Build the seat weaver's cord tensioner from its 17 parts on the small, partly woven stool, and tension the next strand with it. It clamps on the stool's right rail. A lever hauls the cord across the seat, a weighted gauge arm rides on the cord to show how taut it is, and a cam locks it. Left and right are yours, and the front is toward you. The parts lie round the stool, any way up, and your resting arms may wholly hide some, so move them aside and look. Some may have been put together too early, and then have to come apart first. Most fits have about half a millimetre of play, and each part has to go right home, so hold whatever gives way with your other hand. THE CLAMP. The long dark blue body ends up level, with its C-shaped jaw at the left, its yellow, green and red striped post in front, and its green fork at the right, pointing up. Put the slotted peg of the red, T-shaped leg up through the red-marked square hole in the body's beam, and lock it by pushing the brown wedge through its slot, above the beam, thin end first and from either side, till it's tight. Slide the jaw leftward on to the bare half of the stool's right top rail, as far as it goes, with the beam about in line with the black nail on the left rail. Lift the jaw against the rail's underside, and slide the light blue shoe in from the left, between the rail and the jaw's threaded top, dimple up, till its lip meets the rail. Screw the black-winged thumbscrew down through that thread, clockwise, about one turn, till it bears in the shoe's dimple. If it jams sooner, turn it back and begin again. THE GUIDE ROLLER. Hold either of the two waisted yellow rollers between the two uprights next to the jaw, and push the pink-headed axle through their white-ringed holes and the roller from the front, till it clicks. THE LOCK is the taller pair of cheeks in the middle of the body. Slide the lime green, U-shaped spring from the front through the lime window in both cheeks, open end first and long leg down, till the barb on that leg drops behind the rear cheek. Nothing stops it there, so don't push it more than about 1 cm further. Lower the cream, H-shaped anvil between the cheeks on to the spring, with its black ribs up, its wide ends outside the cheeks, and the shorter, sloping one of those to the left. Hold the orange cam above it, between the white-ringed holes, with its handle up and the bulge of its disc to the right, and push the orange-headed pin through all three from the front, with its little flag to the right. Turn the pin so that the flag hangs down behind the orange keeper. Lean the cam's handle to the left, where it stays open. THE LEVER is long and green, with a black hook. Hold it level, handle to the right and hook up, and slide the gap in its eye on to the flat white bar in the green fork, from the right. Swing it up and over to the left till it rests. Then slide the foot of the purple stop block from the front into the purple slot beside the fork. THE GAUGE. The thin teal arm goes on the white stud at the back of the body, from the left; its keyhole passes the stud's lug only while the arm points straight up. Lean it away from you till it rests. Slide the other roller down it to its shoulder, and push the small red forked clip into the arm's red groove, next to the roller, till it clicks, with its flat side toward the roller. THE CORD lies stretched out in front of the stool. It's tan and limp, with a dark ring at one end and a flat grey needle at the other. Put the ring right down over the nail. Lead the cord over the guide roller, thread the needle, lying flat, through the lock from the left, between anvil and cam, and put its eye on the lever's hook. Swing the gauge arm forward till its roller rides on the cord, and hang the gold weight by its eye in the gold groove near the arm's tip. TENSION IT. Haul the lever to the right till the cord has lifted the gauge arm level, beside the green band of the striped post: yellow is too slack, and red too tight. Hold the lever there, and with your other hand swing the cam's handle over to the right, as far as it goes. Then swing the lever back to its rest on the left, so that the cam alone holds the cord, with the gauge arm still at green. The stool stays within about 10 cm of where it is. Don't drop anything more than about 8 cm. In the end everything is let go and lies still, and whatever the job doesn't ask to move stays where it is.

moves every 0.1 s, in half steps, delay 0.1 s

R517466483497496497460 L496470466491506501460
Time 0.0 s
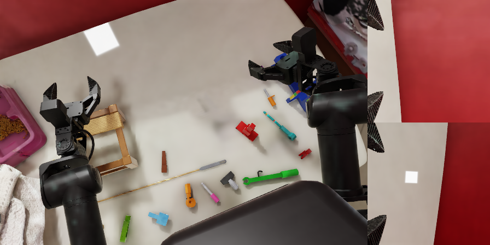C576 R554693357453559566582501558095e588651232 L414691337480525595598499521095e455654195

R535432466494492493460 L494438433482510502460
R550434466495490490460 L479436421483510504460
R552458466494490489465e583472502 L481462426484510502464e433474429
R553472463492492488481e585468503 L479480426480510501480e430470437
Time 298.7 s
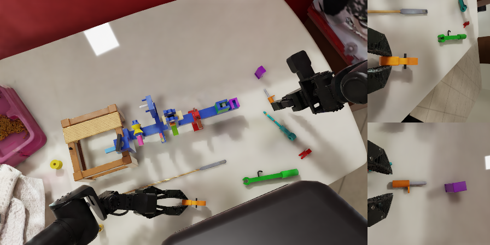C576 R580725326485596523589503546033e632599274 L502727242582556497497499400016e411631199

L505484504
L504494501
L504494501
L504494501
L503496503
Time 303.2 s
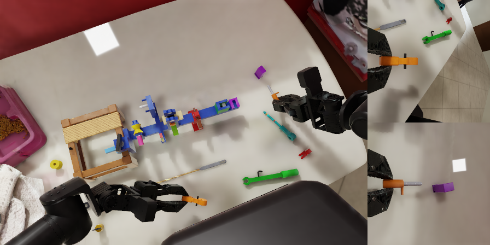C576 R579725328474586545589504545015e636599268 L502714246579561497477524406016e405623199

L493468525532522506490
L494470528532522506490
L493472529531522508490
L493472529529522507490
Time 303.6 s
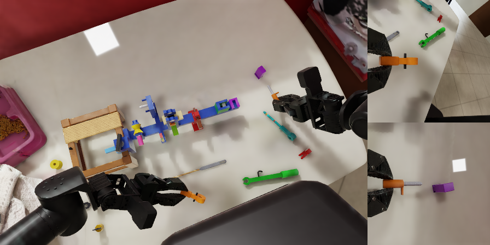C576 R579725328474586545589504545015e636599268 L501709251576565498463541417016e403620201

L492472531530520505490
L492472531532520506490
L493472529532522506490
L493472529532522506490
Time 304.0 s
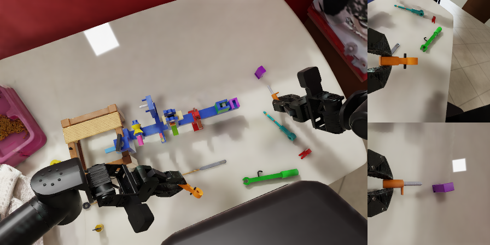C576 R579725328474586545589504545014e636599268 L499704256573569501448556435016e402617203

L492472531531522508490
L492472531531522508490
R491476490 L494472532532522506490
R484452481499500502490 L495472530532522506490
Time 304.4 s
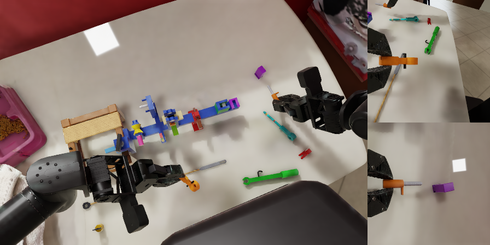C576 R578724327474586545589503545014e636598268 L498699262569572506436565458016e401615206

R474442479500502506490 L493472529532522506490
R474444477500502506490 L492472531532522506490
R462452470498502506490 L492474531531522508490
R456458470498504506490 L494472532532522506490
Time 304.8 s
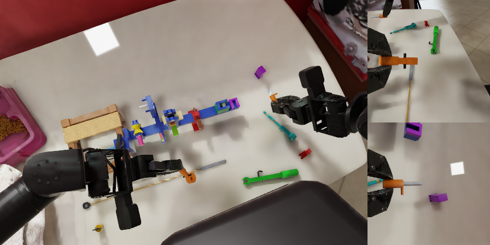C576 R573714322472585544590507544014e639592266 L497694268567573511428568485016e400612208

R448462469497502507490 L495472530530522505490
R448464467497502507490 L493474529529520507490
R448464467497502507490 L494472532532522506490
R446466466497502507490 L495472530532522506490
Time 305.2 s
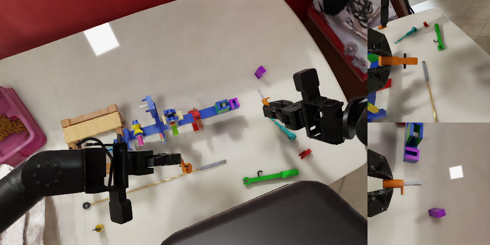C576 R562706315469585543590513541014e640590265 L496689275566573518425564516016e399609211

R448468469497502507490 L493474529531522508490
R444470468497502507490 L494474528529522507490
R442470467497502507490 L493474529530522505490
R438470465496502509490 L493474529532522506490
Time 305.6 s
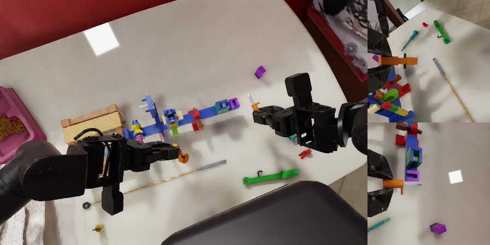C576 R551700309466584542590517539014e639591266 L494684281566572523427554542016e398607212

R440470466496502509490 L494476528531522508490
R441470464497502507490 L496474528532522506490
R441472464497502507490 L496476528530520505490
R439472464496502509490 L494478526529520507490
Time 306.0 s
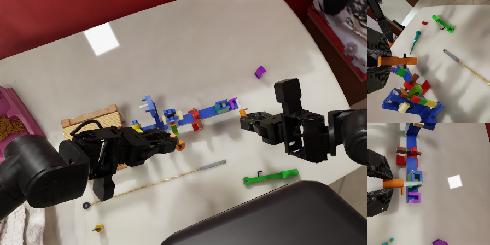C576 R540694303463583541590522537014e637595268 L493679287566569529433538564016e397604212

R439474464496502509490 L494478526529522507490
R440478460495502507490 L494480526530522505490
R439480459495502507490 L495482524530522505490
R436480460495502509490 L496484522529522507490
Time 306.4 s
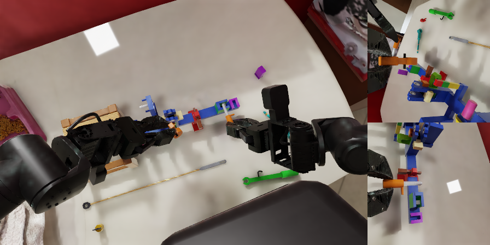C576 R530690297460582541590526534014e635600270 L492675293568566533442521579016e397603212

R437492469496500509490 L495484524529522507490
R439504474497500507490 L495486524530522505490
R447516482496502505490 L492492521526520506490
R454518486496502505490 L494498517521516506490
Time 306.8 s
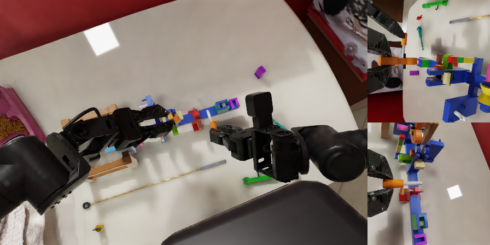C576 R519689293457581540589532533014e629609272 L491672298571561536455499590016e396602211

R462518492 L494500515518512505490
R481510493 L500502504510508502490
R493504495 L499510502508506501490
L501518503510508502490
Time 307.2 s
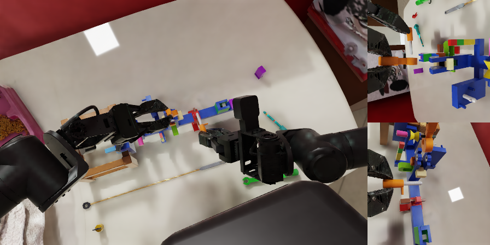C576 R512691291456581539589534532014e624615274 L490671301572559538463486592016e397603211

L499524502508508501490
L502520501506508500490
L500518500506506502490
L500516500506506502490
